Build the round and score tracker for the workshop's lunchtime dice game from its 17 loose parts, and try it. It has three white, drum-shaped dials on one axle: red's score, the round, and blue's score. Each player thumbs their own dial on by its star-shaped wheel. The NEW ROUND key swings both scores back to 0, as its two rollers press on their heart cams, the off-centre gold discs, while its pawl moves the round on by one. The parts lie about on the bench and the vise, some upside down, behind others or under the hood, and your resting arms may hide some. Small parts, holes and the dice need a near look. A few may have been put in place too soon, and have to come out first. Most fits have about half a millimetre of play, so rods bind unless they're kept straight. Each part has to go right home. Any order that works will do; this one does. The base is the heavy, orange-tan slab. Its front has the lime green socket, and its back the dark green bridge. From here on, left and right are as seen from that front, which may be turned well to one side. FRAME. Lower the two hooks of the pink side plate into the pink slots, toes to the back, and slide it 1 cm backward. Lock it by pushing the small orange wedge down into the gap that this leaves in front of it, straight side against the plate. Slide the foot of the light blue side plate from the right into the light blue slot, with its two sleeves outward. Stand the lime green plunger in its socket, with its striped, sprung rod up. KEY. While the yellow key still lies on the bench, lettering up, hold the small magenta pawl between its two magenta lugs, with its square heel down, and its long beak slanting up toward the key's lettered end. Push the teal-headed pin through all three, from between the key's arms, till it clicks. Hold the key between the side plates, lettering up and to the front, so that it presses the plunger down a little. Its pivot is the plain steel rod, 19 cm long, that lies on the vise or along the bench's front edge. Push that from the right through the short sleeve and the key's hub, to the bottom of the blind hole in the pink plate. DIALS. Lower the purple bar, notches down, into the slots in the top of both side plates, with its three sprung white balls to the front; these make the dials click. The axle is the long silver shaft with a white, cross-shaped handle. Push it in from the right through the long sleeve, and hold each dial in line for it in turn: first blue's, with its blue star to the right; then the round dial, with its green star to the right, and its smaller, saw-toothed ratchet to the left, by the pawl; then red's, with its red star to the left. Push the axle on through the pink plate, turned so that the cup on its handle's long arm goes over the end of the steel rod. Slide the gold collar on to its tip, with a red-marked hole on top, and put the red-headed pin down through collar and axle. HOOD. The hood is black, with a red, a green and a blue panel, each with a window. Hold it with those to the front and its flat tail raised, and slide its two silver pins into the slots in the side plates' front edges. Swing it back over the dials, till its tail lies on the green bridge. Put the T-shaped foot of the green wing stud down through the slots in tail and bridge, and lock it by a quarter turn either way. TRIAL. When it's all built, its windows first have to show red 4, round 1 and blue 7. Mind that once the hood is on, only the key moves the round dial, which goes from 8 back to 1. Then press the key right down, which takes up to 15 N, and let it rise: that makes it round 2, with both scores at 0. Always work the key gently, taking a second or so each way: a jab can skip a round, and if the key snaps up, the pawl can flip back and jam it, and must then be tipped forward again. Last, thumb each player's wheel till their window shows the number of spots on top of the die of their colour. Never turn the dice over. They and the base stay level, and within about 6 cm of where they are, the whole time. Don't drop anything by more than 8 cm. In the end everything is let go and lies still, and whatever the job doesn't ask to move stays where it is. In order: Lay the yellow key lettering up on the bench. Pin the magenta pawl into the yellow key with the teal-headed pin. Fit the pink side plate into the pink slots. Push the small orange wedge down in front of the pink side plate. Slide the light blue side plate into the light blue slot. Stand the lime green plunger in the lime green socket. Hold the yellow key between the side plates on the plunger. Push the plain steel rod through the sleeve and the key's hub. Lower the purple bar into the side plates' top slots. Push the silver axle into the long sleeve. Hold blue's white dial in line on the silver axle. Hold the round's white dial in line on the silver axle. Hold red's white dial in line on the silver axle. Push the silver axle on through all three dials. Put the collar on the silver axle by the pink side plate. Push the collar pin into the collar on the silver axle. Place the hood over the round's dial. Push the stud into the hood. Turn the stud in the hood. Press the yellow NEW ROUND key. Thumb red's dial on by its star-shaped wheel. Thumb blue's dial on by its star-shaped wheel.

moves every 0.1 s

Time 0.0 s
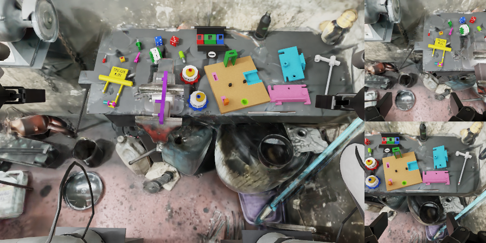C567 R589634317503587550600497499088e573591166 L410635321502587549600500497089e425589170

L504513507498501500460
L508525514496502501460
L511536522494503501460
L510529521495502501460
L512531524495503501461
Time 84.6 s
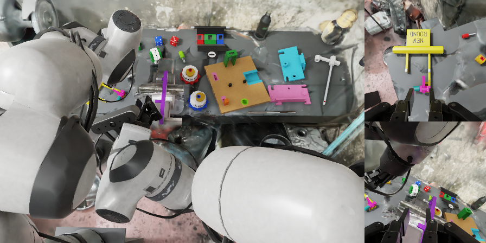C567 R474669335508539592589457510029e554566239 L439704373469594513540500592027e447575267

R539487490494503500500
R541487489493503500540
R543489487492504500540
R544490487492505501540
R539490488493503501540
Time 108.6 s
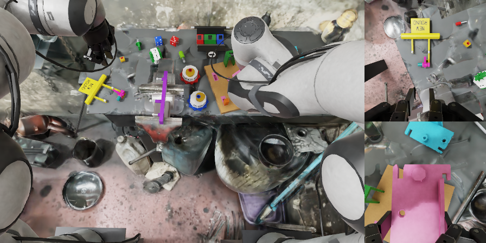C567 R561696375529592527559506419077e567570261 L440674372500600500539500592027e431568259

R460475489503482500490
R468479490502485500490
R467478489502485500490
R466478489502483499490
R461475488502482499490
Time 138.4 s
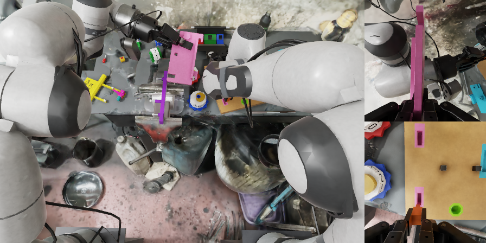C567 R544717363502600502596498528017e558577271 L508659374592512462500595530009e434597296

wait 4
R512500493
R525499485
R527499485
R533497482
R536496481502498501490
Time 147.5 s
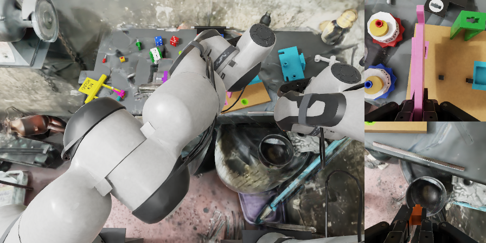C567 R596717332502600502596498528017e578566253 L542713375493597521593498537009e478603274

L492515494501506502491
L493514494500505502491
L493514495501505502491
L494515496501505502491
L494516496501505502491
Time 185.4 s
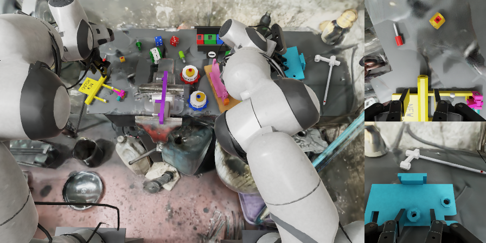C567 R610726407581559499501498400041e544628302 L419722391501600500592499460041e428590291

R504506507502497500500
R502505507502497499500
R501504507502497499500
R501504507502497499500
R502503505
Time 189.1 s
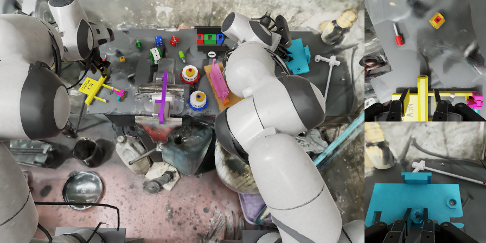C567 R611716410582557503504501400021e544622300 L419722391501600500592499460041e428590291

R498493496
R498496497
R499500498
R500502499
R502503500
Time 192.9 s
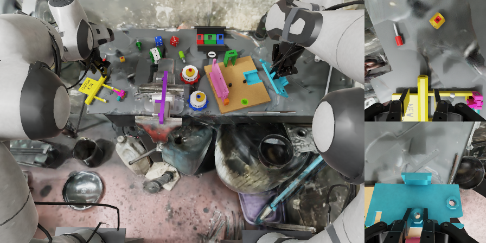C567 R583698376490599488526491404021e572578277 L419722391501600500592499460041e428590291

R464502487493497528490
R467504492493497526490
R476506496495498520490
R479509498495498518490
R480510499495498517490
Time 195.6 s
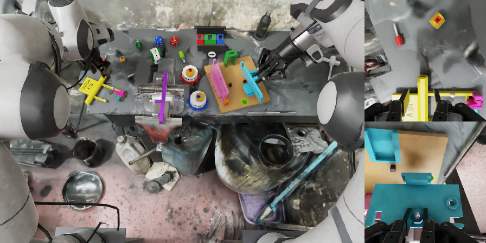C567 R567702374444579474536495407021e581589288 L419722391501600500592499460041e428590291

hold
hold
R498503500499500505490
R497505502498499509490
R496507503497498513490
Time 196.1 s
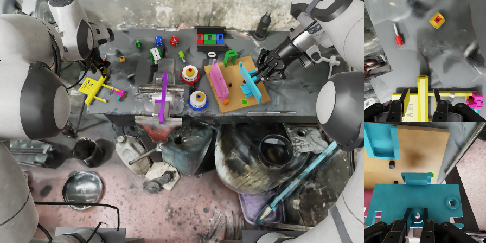C567 R566701373441576473537496407021e582590289 L419722391501600500592499460041e428590291

R498510506497498514490
R499509507498499511490
R498509508498499510490
R496507507498499510490
R495505507498499511490
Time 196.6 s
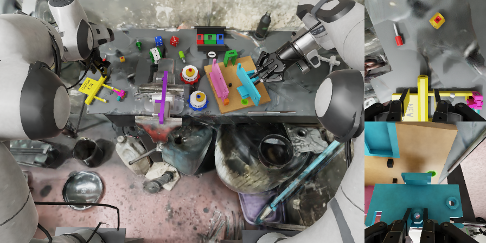C567 R565704373433567469539497408021e585597294 L419722391501600500592499460041e428590291

R495505507498499511490
R497505507498499510490
R497505507498499509490
R498504507499500507490
R499502506499500505490
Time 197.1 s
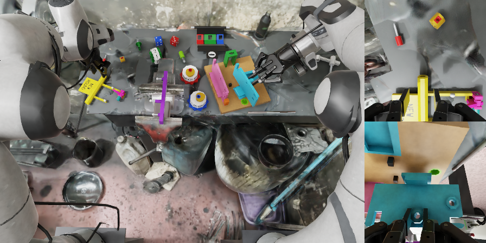C567 R563706374427560467541499409021e588603297 L419722391501600500592499460041e428590291

R499500505500500503490
R499499504
R499498504
R500499503
R501500502
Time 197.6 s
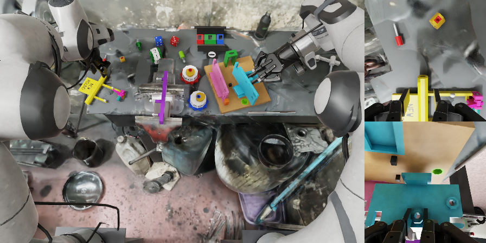C567 R563706375426559467541500409021e589604298 L419722391501600500592499460041e428590291

hold
hold
hold
hold
hold
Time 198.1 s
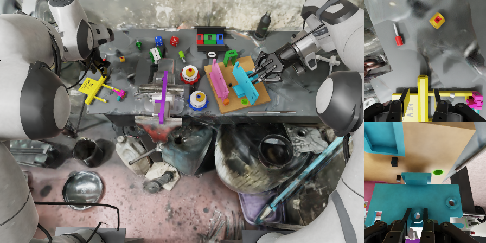C567 R563706376425558467541501409021e590605298 L419722391501600500592499460041e428590291

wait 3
R500503499
R501507499
R501507499
R501509500
R501511500
R501509501
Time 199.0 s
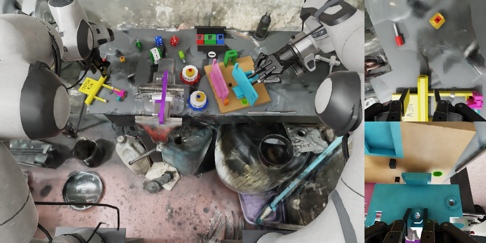C567 R563708375425557467541500409021e590606299 L419722391501600500592499460041e428590291

R501509502
R501509502
R501509503
R501509503
R501508503
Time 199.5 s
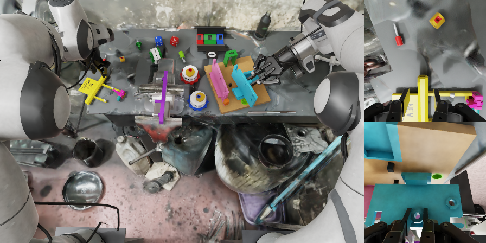C567 R563710375425557466541499409021e591607299 L419722391501600500592499460041e428590291

R501507503
R501505503
R501505503
R501504503
R501504502
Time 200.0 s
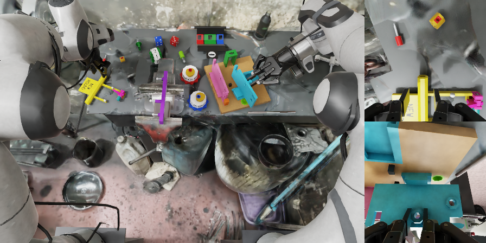C567 R563710375425557467540499409021e591607299 L419722391501600500592499460041e428590291

R501503501
R501502500
hold
hold
R500500499500500500516
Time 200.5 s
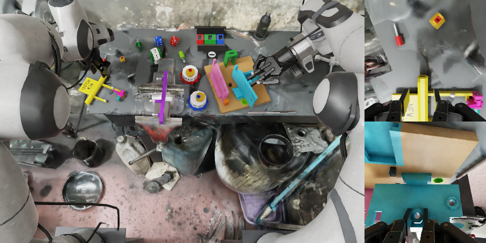C567 R564711376426558467541500409021e591608299 L419722391501600500592499460041e428590291

R500500499500500500516
R500500499500500500516
R500500499500500500509
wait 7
R501498500
R503497501
R512490505
R520484509
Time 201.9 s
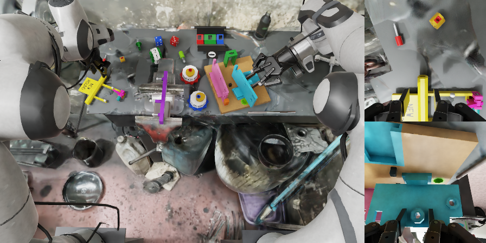C567 R564711376426559467541501409037e591607299 L419722391501600500592499460041e428590291

R526466511
R528451511
R521458507
R512471503497500500500
R504484499496500499500
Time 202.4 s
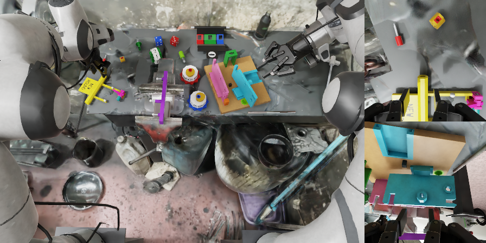C567 R572700380426559469540503409037e594607298 L419722391501600500592499460041e428590291

R500493497496500500500
R499495496496500500500
R499495497496500500500
R500496498497500500500
R501497500
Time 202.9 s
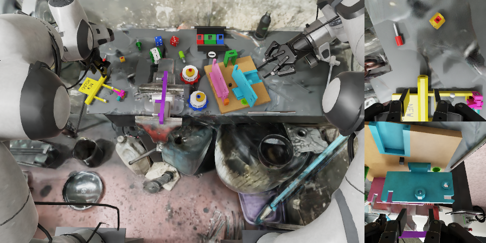C567 R572698379426558467541501409037e594606298 L419722391501600500592499460041e428590291

hold
hold
hold
R501502501
R501502500
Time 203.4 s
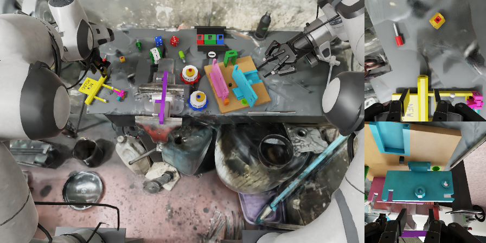C567 R572698379426558467541500409037e594607298 L419722391501600500592499460041e428590291

hold
hold
hold
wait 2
R499500498505494498491
R498500495510489496491
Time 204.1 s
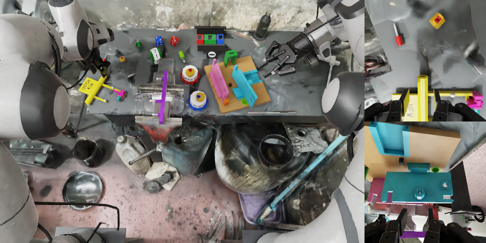C567 R572698379427559466542501409031e594607298 L419722391501600500592499460041e428590291

R496500493515484494493
R494499492518482493500
R493499492520481492500
R494499489520481492500
R494499487520481493500
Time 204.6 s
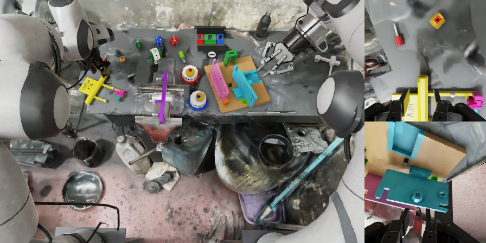C567 R571699378440571463562512423028e589602297 L419722391501600500592499460041e428590291

R495500485520481493500
R495500484520481494500
R495500483520481494500
R495500483520481494500
R495499482520481494500
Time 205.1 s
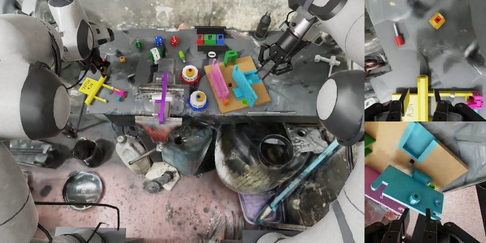C567 R570699376454583467579521443028e583593291 L419722391501600500592499460041e428590291

R494499482520481494500
R494499481520481494500
R494498481520481494500
R494498481519481494500
R494498480519481494500
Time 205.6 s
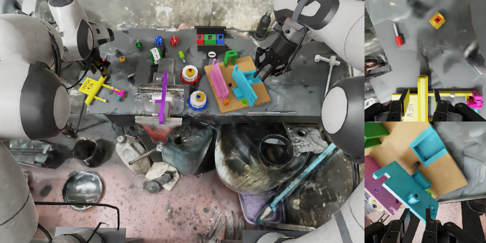C567 R569700374467592477591524466028e579584283 L419722391501600500592499460041e428590291

R495498480519481494500
R495498480518482494500
R495498481518482494500
R495498481518482494500
R495498481518482494500
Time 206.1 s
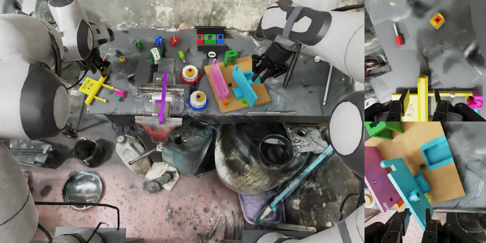C567 R568700372477597489597522490028e577577275 L419722391501600500592499460041e428590291

R496497481518482494500
R496497481517482494500
R496496481517482494500
R496496481517482494500
R496496482517482494500
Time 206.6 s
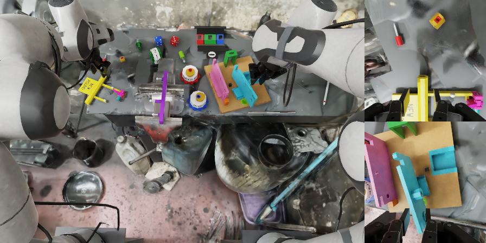C567 R567700370485599503598515512028e575572267 L419722391501600500592499460041e428590291

R496496481517482494500
R496495482517482494500
R496495482516483494500
R497495482516483493500
R497495482515484493500
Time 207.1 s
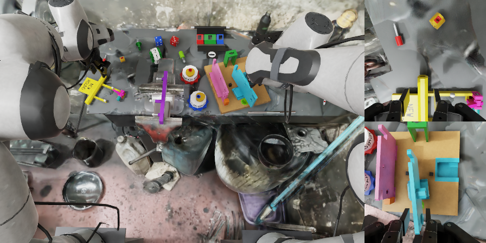C567 R565701368489598517595505531028e574569261 L419722391501600500592499460041e428590291

R498495483512487495500
R498494485508491497500
R499494488506494498500
R500493490505496499500
R499494491504497499500
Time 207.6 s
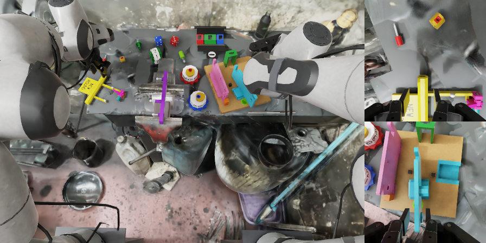C567 R565700366490597522592501538028e574568258 L419722391501600500592499460041e428590291

R499495491504497499500
R499496491503498499500
R499498492
R499499495
R500500498
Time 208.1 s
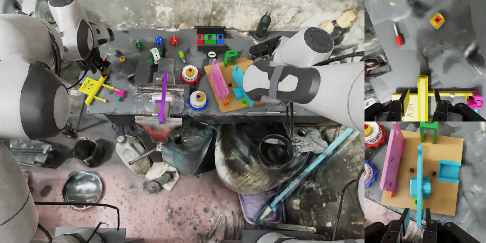C567 R565699364491596525592498540028e574567255 L419722391501600500592499460041e428590291

hold
R500501502
R500501502
R500501502
R500501502
R500501502
R500501502
R500501502
R500501502
R500501502
R500501502
R500501502
R500501502
R500501502
R500501502
hold
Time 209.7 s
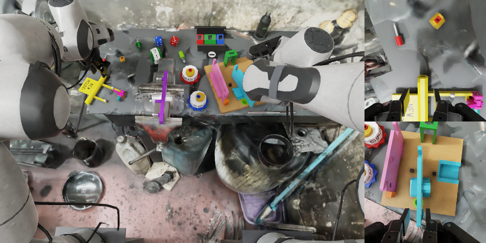C567 R565699364491596525592498540028e574567255 L419722391501600500592499460041e428590291

hold
hold
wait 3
R499506500
R499511502
R498517503
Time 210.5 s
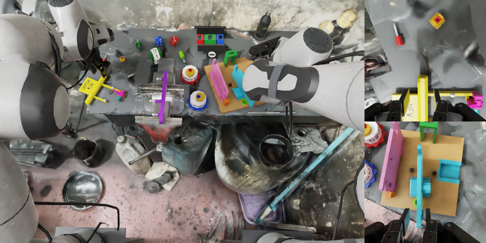C567 R565701364491597524592499540028e574567257 L419722391501600500592499460041e428590291

R497520505
R497521507
R496521508
R496520509
R496520509
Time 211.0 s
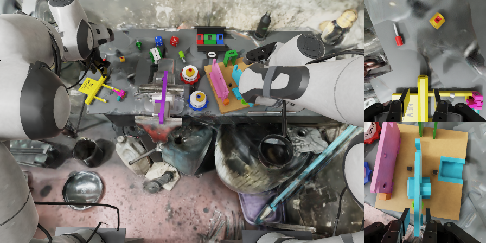C567 R565708365491597524592499539028e573570263 L419722391501600500592499460041e428590291

R495520509
R495520508
R495519508
R495518508
R496514507
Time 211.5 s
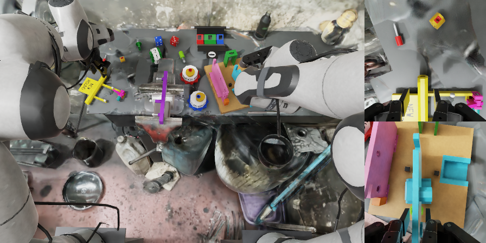C567 R564715367491597523592499539028e573573269 L419722391501600500592499460041e428590291

R497511506
R497510506
R497508505
R497508505
R497509505
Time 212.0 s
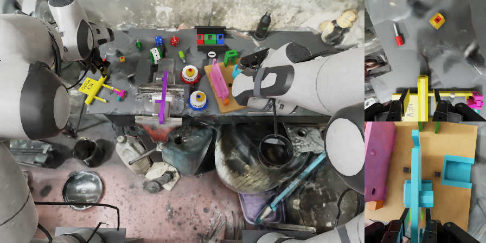C567 R563718368491597523592499539028e573575272 L419722391501600500592499460041e428590291

R498508505
R498506504
R499503504
R499501503
R499500503
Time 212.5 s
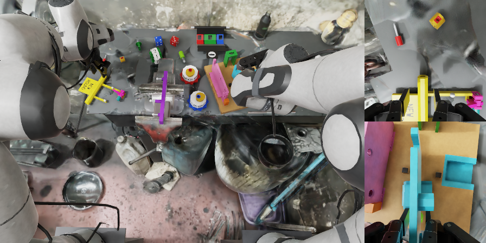C567 R563720369491597524592499540028e573576274 L419722391501600500592499460041e428590291

R499500502
hold
hold
hold
hold
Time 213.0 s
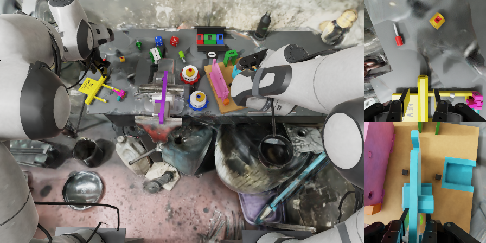C567 R563720369491596525592499540028e573576274 L419722391501600500592499460041e428590291

hold
R500499499500500500472
R500499499500500500472
R500499499500500500475
R500499499500500500485
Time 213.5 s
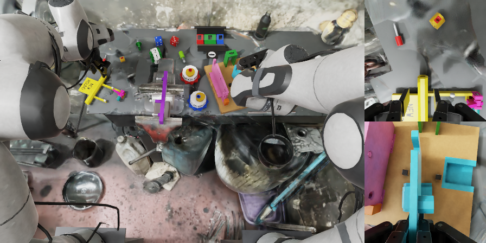C567 R562720369491596525592499540009e573576274 L419722391501600500592499460041e428590291

R500499499500500500491
R500499499500500500491
R500499499500500500491
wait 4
R500495499
R500491499
R500481499
R500471499
R500462498
R500457495
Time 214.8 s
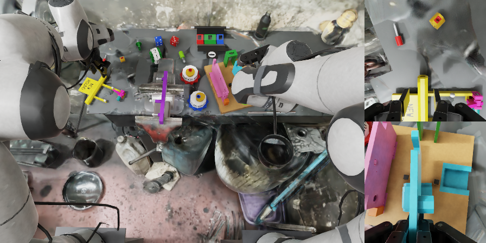C567 R562715371490596527592498540009e573575271 L419722391501600500592499460041e428590291

R501466493
R503477492
R503488491497501499491
R503495492497501499491
R503497493497501499491
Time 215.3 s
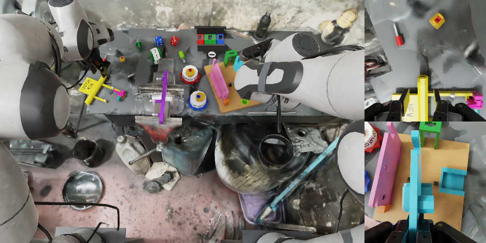C567 R562709370490596527591498541009e573572266 L419722391501600500592499460041e428590291

R503497494497501499491
R502496496
R500495498
R499496499
R498498500
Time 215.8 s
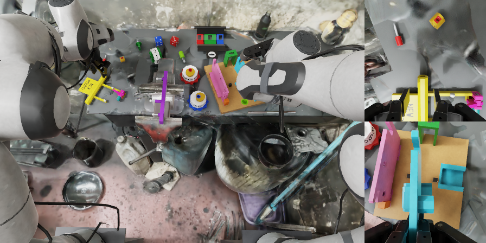C567 R563708369491596525592499540009e573571265 L419722391501600500592499460041e428590291

hold
hold
hold
hold
R499479505502500500491
R498456509504499501491
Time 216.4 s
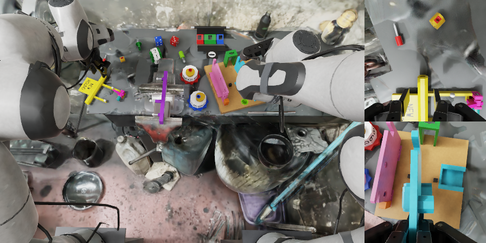C567 R563706369491596525592498540009e573570263 L419722391501600500592499460041e428590291

R498435514506499502491
R500423516507499502491
R505420518508500502491
R511424519508501501491
R521434526507502501491
